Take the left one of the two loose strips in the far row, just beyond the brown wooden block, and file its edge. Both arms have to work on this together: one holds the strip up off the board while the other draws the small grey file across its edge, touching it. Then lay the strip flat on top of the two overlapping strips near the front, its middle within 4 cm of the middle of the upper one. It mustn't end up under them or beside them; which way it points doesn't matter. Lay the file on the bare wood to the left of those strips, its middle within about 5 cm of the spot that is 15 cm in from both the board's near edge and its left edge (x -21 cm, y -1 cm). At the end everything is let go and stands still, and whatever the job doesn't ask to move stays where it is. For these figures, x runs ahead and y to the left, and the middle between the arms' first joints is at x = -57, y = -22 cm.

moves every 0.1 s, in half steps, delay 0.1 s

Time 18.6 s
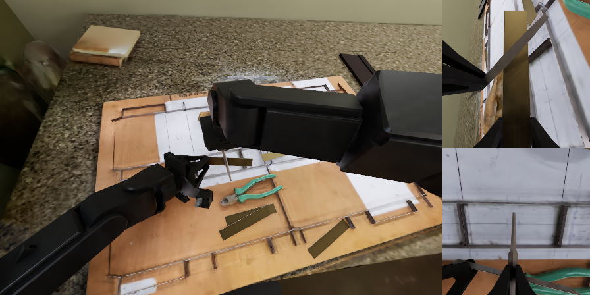C559 R508604307499600506597500524004e572532274 L500608302568537563503585447023e410575221

R508514527
R508508538
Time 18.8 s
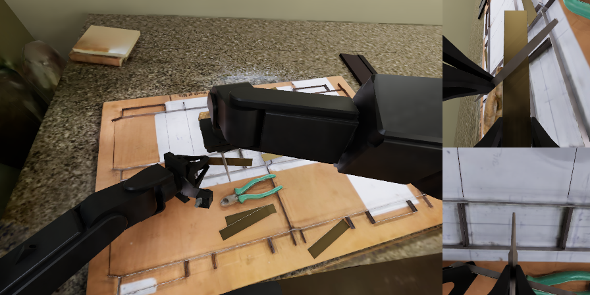C559 R508605309497600506597501524004e571533274 L500608302568537563503585447023e410575221

R503506538
R501506539
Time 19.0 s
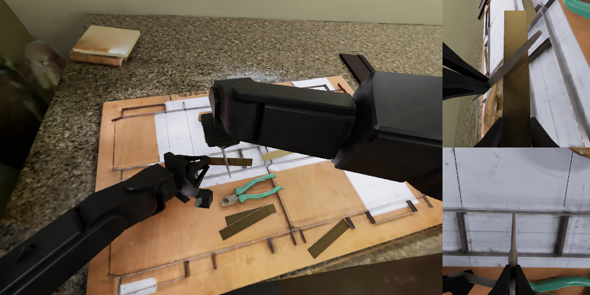C559 R507605312497600505597501524004e570533274 L500608302568537563503585447023e410575221

R502506540
R504500541
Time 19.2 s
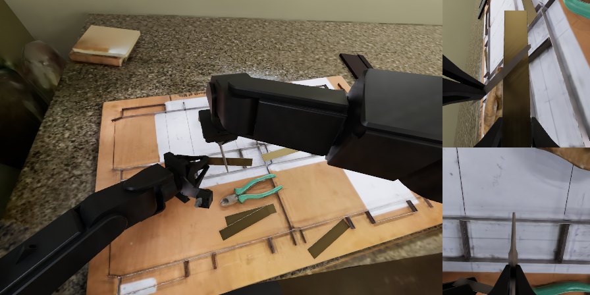C559 R506605315497600505597501524004e568533274 L500608302568537563503585447023e410575221

R505494539
R505480533
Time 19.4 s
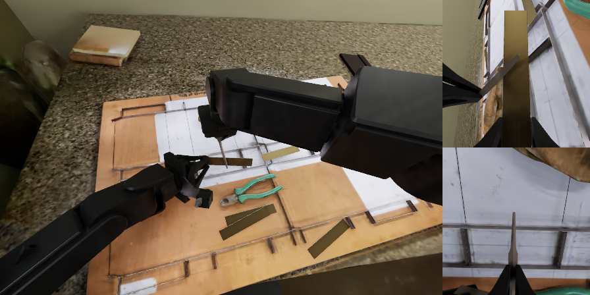C559 R506604317497600505597502524004e566533274 L500608302568537563503585447023e410575221

R508468527
R535468524503498503497 L502504490486496498490
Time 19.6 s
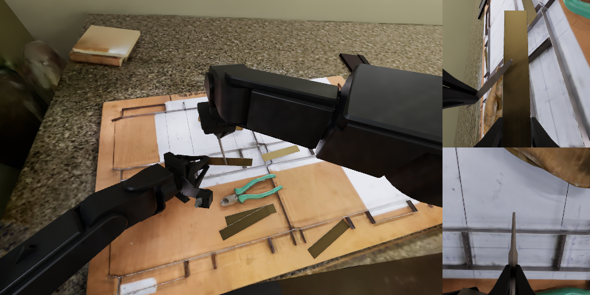C559 R506604318498600503597502523004e565532273 L500608302568537563503585447023e410575221

R561464524503492508497 L505506478470492498490
R590468523500494511497 L507498473468492497490
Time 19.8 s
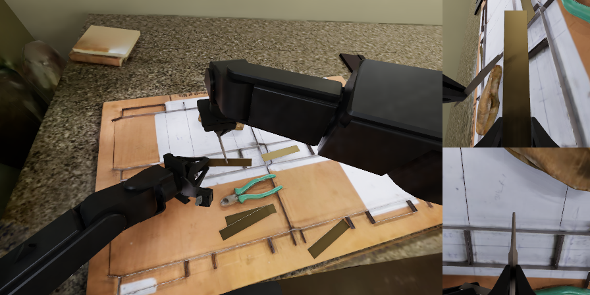C559 R511601319494600503596505528004e573531274 L500611299566546560508575434023e410575221

R596472526500496511497 L511486474471492496490
R579470514499490513497 L506488476470492498490
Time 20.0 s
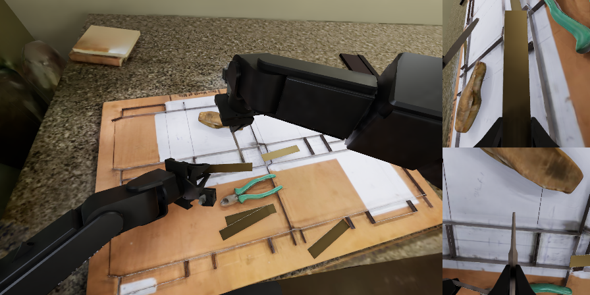C559 R520599322490599502595509530004e582530275 L500611296564552556512565425023e410574221

R569470508499488513497 L506492476470492498490
R549476508499496508497 L505490489487496499490
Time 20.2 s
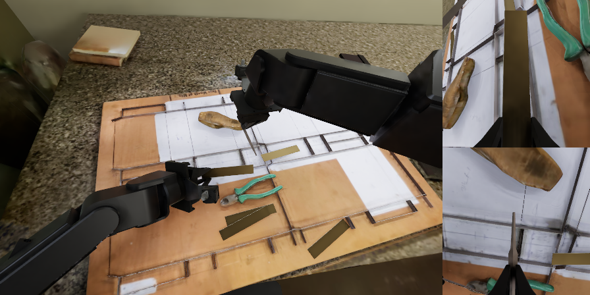C559 R526597322486599501593513534004e590530275 L501611294563557552515557419023e410573221

R525484507 L507490488486496498490
R506488502 L507496479472492499490
